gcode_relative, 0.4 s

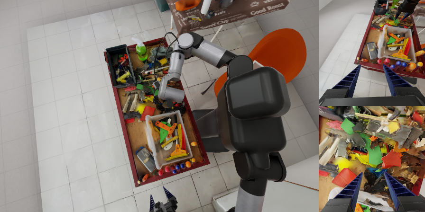R 366 -186 81, 20 -28 -94, -88 -47 -5, 66. L 397 354 220, 35 -66 -66, -88 -47 0, 70. Camera 388 120 1060, -1 -25 -97, -100 3 1

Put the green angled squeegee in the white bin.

T1 G91 G1 X1.5 Y-14.7 Z-3.5 A-0.8 B-0.2 C-4.6 S68.8
T2 G91 G1 X0.0 Y0.0 Z0.0 A0.0 B0.0 C0.0 S70.9
